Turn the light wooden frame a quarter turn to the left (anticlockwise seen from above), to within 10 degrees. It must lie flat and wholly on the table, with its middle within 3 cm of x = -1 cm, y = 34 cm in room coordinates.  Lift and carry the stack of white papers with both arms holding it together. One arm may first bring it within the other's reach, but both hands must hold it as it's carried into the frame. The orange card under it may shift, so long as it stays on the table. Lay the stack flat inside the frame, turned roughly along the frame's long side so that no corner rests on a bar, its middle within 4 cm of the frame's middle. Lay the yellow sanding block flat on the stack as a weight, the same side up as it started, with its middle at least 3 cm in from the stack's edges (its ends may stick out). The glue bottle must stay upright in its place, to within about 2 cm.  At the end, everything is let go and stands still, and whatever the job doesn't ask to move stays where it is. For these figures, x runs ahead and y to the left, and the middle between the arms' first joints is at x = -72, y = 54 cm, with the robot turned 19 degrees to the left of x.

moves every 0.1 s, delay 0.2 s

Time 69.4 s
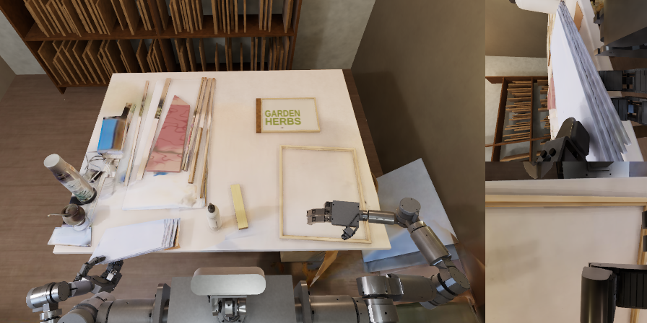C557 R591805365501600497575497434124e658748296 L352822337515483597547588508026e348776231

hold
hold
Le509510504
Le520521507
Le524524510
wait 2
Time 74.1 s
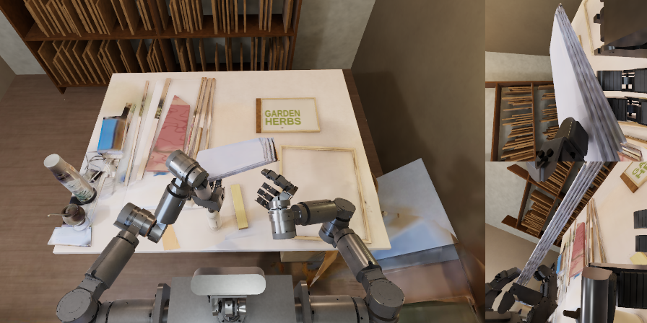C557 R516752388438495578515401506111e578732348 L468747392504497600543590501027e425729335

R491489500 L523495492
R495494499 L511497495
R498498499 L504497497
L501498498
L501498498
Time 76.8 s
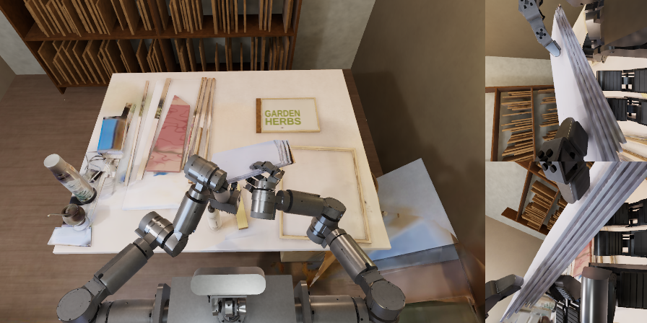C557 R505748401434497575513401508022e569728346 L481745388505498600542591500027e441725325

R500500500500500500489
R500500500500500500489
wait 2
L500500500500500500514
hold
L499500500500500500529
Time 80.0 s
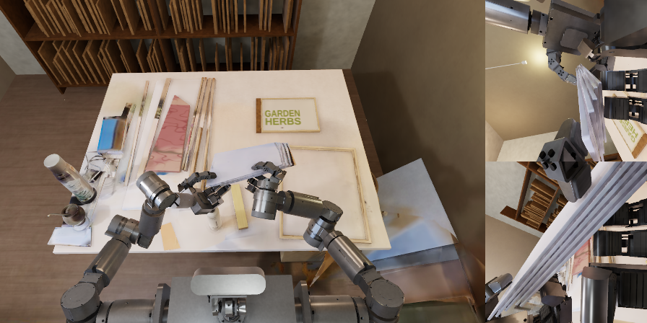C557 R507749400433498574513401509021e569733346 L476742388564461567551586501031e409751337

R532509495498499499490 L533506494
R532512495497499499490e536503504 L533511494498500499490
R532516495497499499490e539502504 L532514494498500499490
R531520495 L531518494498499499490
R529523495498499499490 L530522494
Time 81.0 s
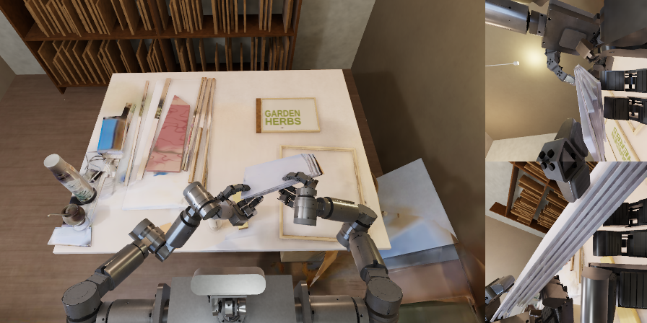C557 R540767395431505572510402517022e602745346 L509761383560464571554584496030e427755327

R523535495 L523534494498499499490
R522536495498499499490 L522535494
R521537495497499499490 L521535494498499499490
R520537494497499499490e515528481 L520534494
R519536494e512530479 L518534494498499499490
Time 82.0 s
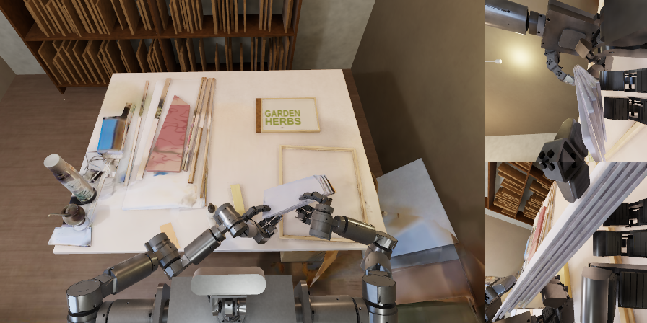C557 R559802390429513569507403525022e622765330 L529796378557468576556582491030e436761315

R507524495498499499490 L507523495
R505517497 L505516497499500499504
R502511497498499499490e492515490 L503509498
R501505498e491514493 L501504499499499500490
R500502499 Le500496503
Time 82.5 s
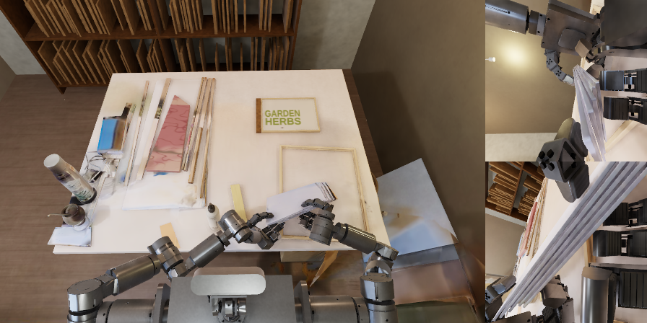C557 R563813388428515568505404527022e624773323 L532808375556470577558581489030e438762312

L501500500500500500504
hold
hold
hold
hold
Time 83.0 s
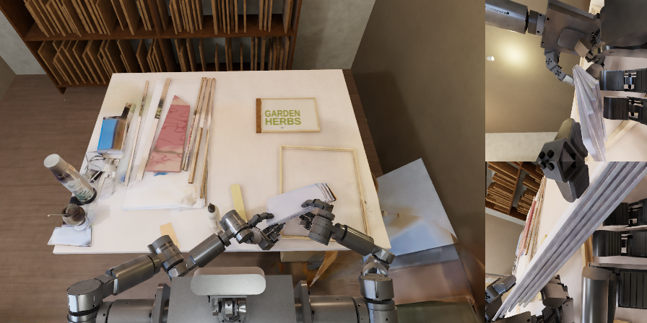C557 R563814388428516568505404528022e622776321 L533809375556471578557581489030e438761313

L500500500500500500514
L500499500
L500498500500500500515
Re492509495
Re491511494 L496497497500500500513
L492494495500500500513
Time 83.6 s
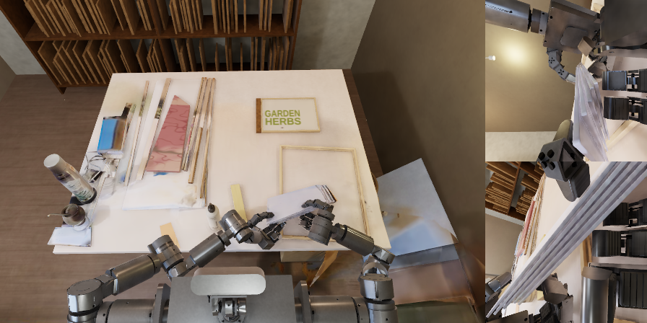C557 R564814388428517567504404528021e622776321 L533808375555470578558581490034e437762313

R502501501500497500490 L482490488500501501509
R505501503500495500490 L474487483
R513503508499489500490 L468485478
R520504512499484500490 L464483476
R526501516499483499490 L461482472
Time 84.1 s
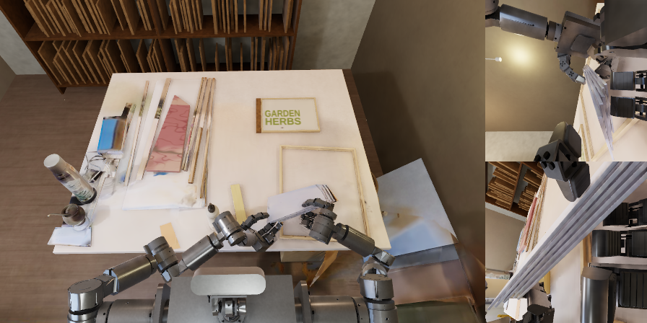C557 R564815389424516562503404529021e623776320 L525800370555469577559580490050e431768313

R526499517499482499490 L459482469
R526498519500482498490 L458482468
R526499519500482498490 L458481468
R525500519500482498490 L461482469
R524501520501483498490 L464483471
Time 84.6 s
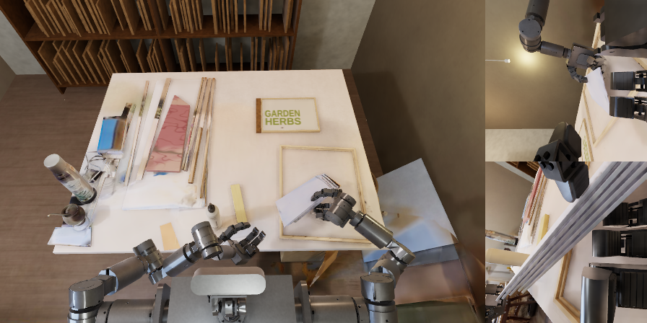C557 R577816397407520532490405530021e634765321 L505789355555469577559580490049e417777314

R522504519502483497490 L474488480
R521506519502482497490 L484493488
R520507519503482497490 L493497494
R519507519503482497490 L498500498
R518507518502483497490
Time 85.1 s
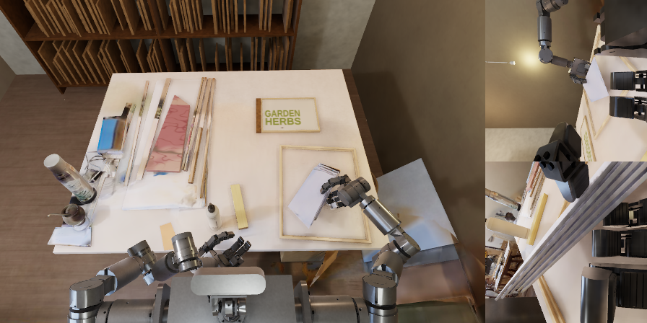C557 R591818407403525500476405522021e634756327 L491783344556469577558581490049e412780314

R515505518501484498490 Le496495508
R508504512501488499490 Le495494509
R502503507500492501490
R499505501499495500490
R494503499
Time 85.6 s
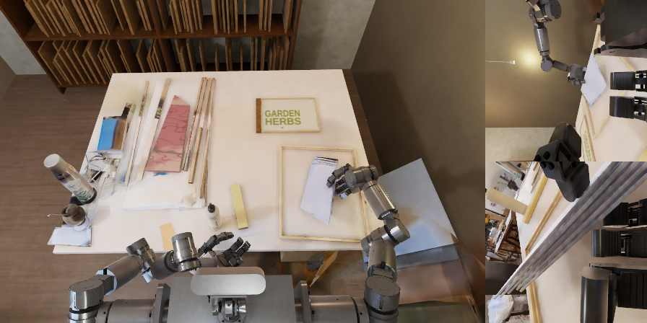C557 R601819416408529475468406510021e625748337 L491783343556469577558581490049e411779316

R494504495
R495505495
R495505496
R495504496
R497503497
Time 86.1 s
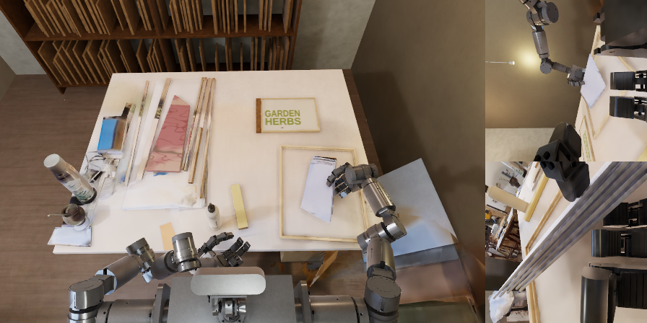C557 R600819417408529474468406509021e622747338 L491783343556470577558581490049e411779316

R498502498
hold
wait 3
R501500500499500499508
R502499500499500497500
R503496500498500493519
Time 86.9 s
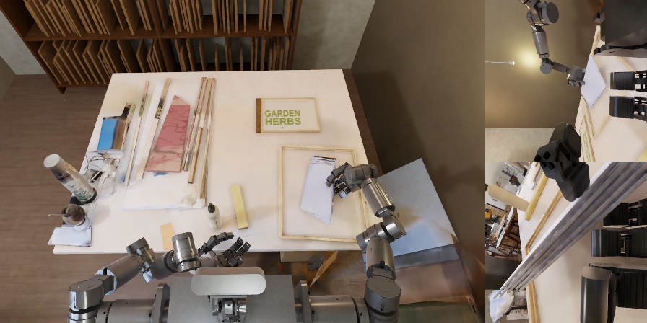C557 R600819417408529474468406509021e622747339 L491783343556470577558581490049e411779316

R506495500497500489519
R505494500497500487536
R502494501497500487523
R498494500496499486530
R496494500496499486521
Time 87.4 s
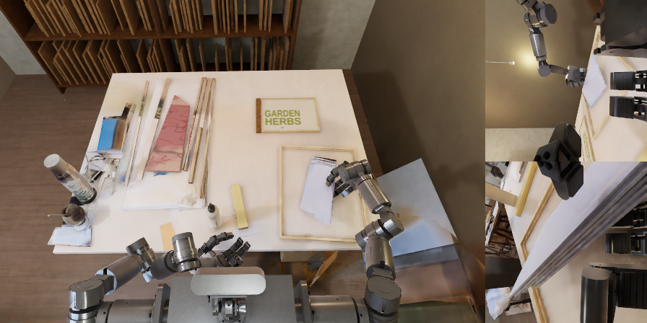C557 R601818416414544472451414515050e618744341 L491783343556470577558581490049e411779316

R494494499497500487528
R493494499497500488520
R496495498497499490525
R498495498498499491518e483502504
R509497495499500492513e497508499
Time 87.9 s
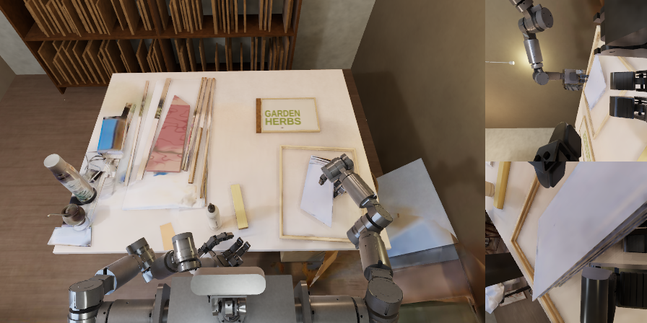C557 R598815416425559469435426518093e610740345 L491783343556470577558581490049e411779316

R518498494499500494505
R521490494505495488500
R520480495511491482500
R504475496518483477500e531527480
R489473497523477473500e521530481
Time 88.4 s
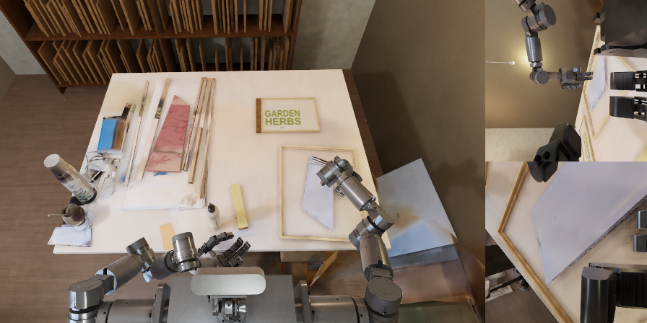C557 R603811414438572469422438511110e613744343 L491783343556470577558581490049e411779316

R467484497523472477500
R453494498521468481500
R445501497518465484500
R441503497517463486500
R440504494512459490500e509535470
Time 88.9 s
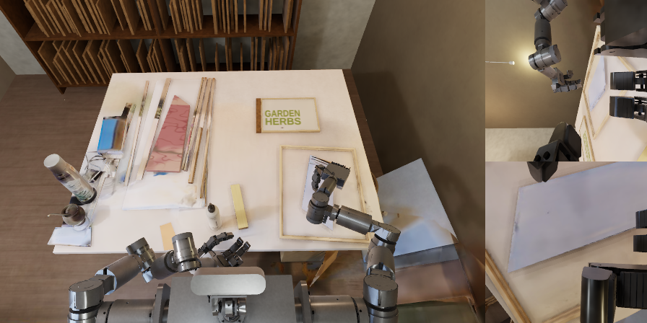C557 R586802412488599488418483446110e624759333 L491783343556470577558581490049e411779316

R441504490507456493500e520516474
R442505488503453495500
R443505487500451495500
R445505487501454494500
R443504488502456495500e497496505
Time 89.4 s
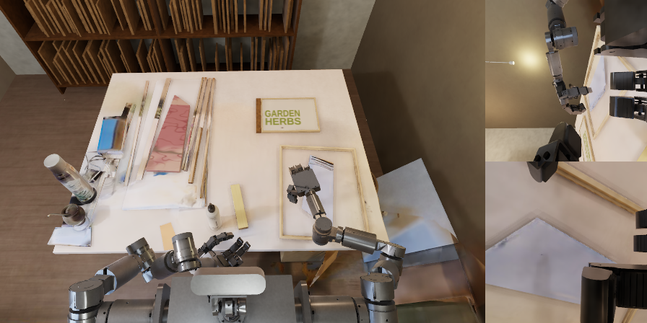C557 R557804408503600499476500403110e629768323 L491783343556470577558581490049e411779316

R443505488504461495500e483508508
R440505488505465498500
R439506488506467498495
R439505488507467497495
R440505489507468497500
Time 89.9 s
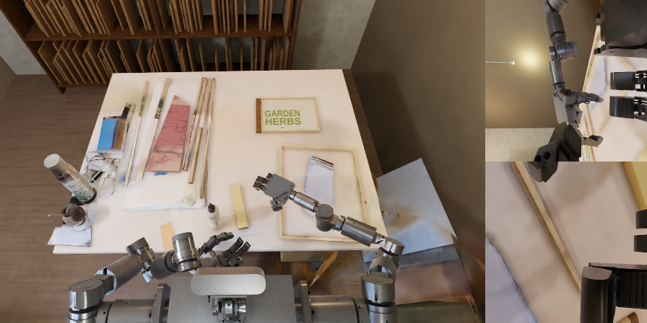C557 R527807400508599510548505413109e625766327 L491783343556470577558581490049e411779316

R441505489507469498500e438505519
R449509491505476498500e439506512
R457515493504482498500
R472513496502490499500
R484510498500497500500
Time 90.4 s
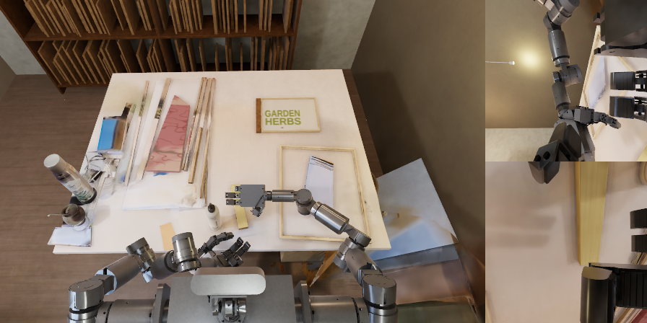C557 R498812395503597525586511449103e600769335 L491783343556470577558581490049e411779316

R494505500
R499502500
hold
hold
R500506502
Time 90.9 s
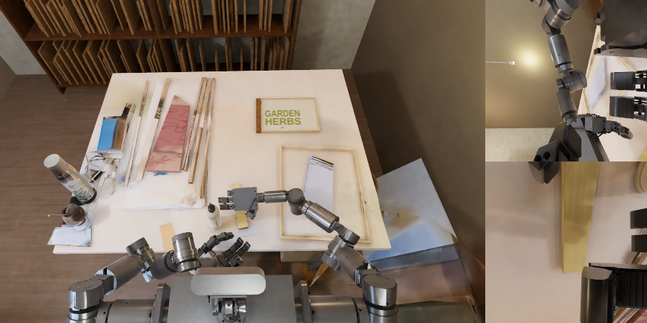C557 R492815394502596527589511455103e590768337 L491783343556470577558581490049e411779316

R500512502
R500519501
R500525502
R500523501500500499489
R499517499500500500489
R499511500500500500487
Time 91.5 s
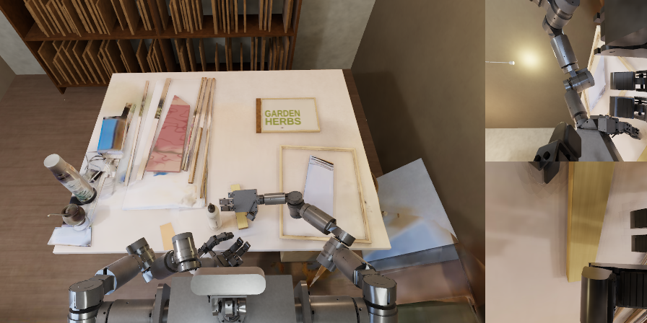C557 R493825395504596528588510454095e586769336 L491783343556470577558581490049e411779316

R499508500499501500487
R500506500500501500482
R500505500500500500486
R500505500500500500483
R499504500500500500487
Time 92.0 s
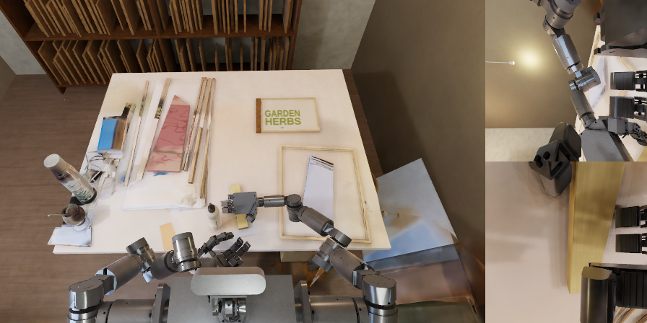C557 R492828395502596527588511454060e583769335 L491783343556470577558581490049e411779316

R499502500500500499489
R500501500500500499494
R501498500500500500485
R500494500500500500485
R500487500500500500483
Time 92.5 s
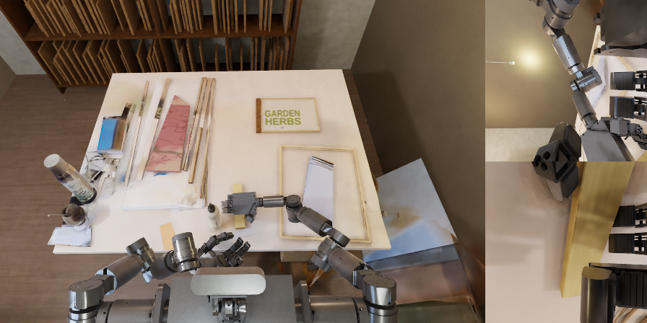C557 R492829395502596527588511454049e582769335 L491783343556470577558581490049e411779316

R501481501
R501483501
R501487501
R501494501
Re498503498
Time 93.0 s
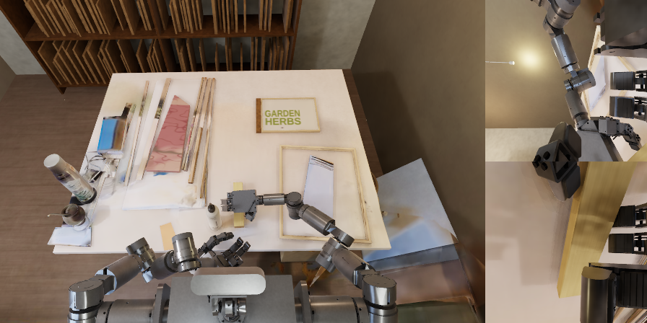C557 R491822394502597526588511454047e586769335 L491783343556470577558581490049e411779316

hold
hold
hold
hold
hold
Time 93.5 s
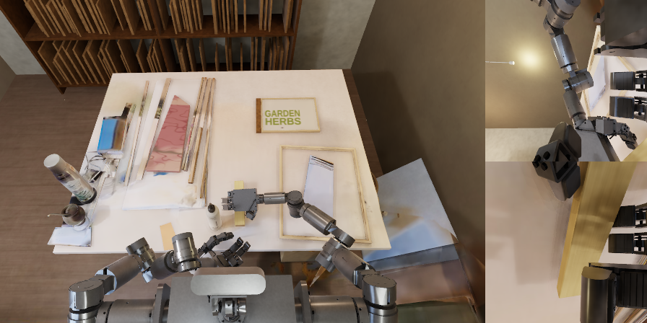C557 R493821395503596527588510453047e587770335 L491783343556470577558581490049e411779316

hold
R508496501
R515491503500502500490
R531486507501505500490
R544483510501506500490
R553488512501507499490
R556492512501508499490
R558497512500509499490
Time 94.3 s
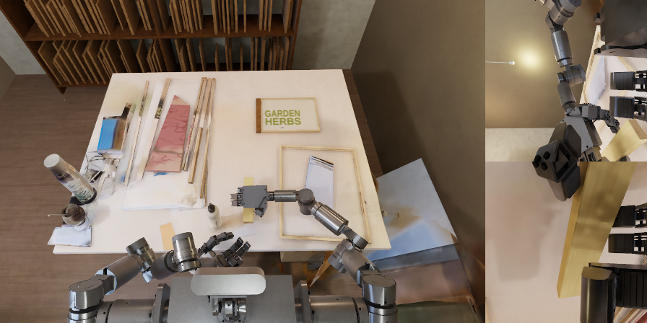C557 R506815398504596527585511449047e600771333 L491783343556470577558581490049e411779316

R558499513500509500490
R559500513500508500490
R559500513500508500490
R558500512500509500490
R558500512500509500490
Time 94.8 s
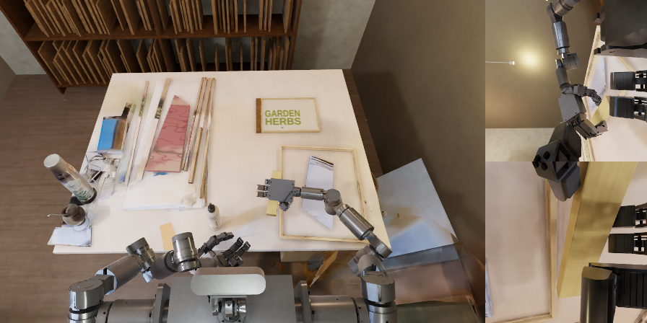C557 R536813405509596526576511436047e619771327 L491783343556470577558581490049e411779316

R558500513500508500490
R558500512500508500490
R557500512500509500490
R557501512499509500490
R549506509499506500490
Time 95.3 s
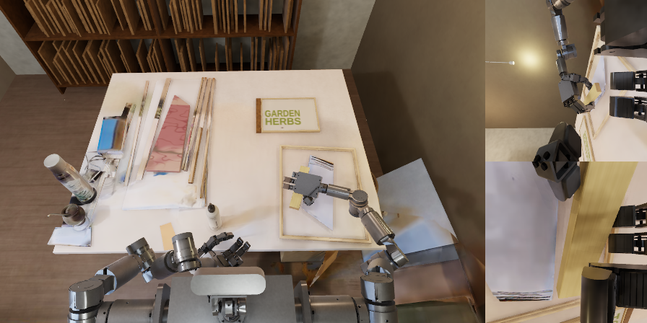C557 R566813412512596525565511425047e630769321 L491783343556470577558581490049e411779316

R542511507500505500490
R527516504500503500490
R515520502
R507515501
R502509500
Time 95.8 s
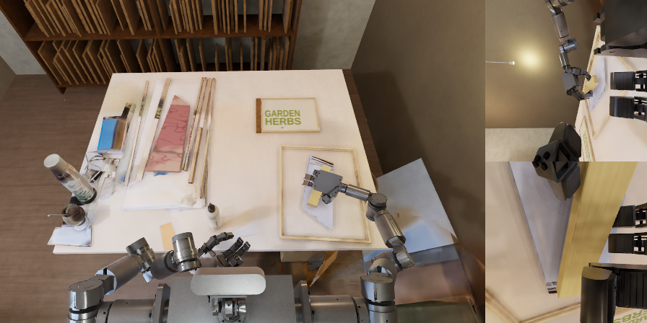C557 R588819416516596523557510419047e633767319 L491783343556470577558581490049e411779316

R500505500
R500502500
hold
hold
hold
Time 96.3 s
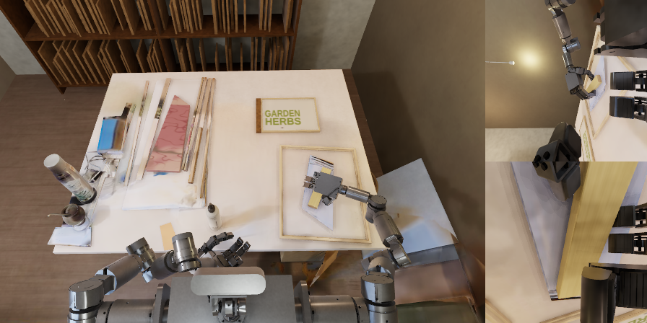C557 R589823416516596523558510419047e631768321 L491783343556470577558581490049e411779316

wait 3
R500499500500500500514
R500498499500500500512
R500497499500500500533
R501496500500500500530
R501489500500500500519
R500481500500500500511
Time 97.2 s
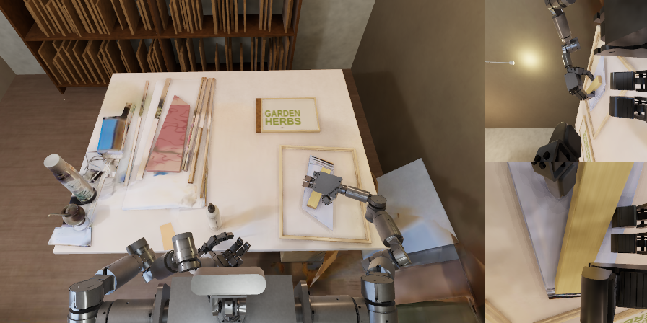C557 R588821416515596523558511419060e632767320 L491783343556470577558581490049e411779316

R503471497500500500506
R506463495
R510460492
R513459489
R511469491
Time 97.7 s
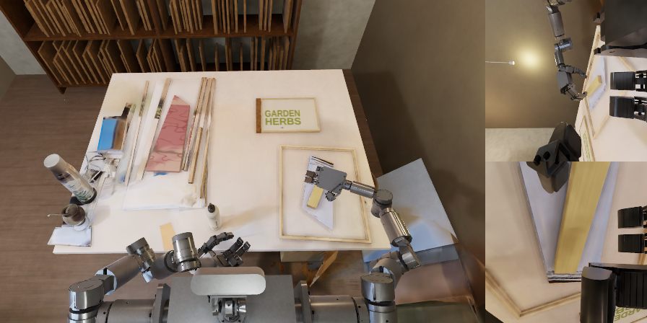C557 R590807415513596523558511419073e637764318 L491783343556470577558581490049e411779316

R508479494
R504490497
R501497499
hold
hold
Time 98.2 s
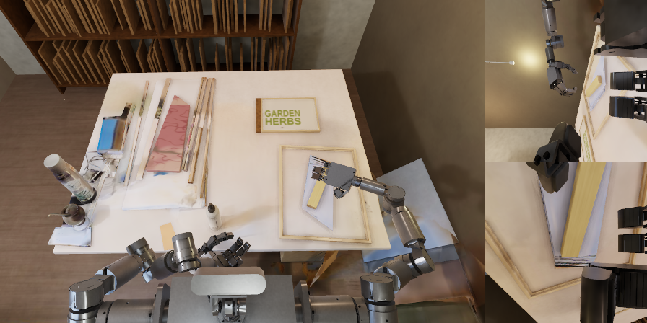C557 R594795412514596524558511419074e644759314 L491783343556470577558581490049e411779316

hold
hold
hold
hold
hold
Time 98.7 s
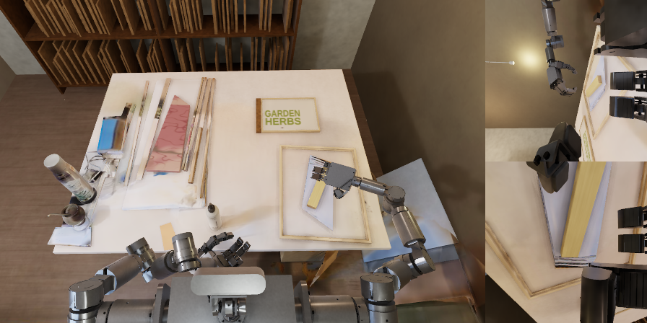C557 R594795412514596524558511419074e644759314 L491783343556470577558581490049e411779316

hold
hold
hold
hold
hold
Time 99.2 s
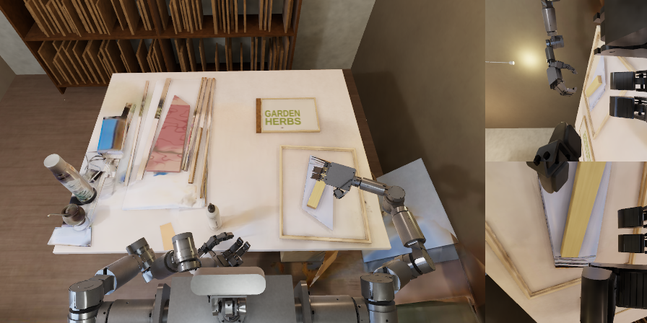C557 R594795412514596524558511419074e644759314 L491783343556470577558581490049e411779316

hold
hold
hold
hold
hold
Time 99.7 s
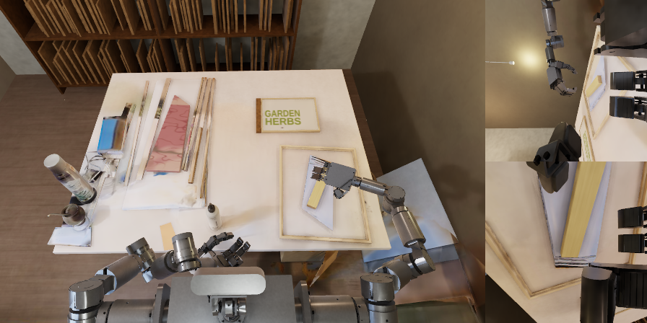C557 R594795412514596524558511419074e644759314 L491783343556470577558581490049e411779316

done
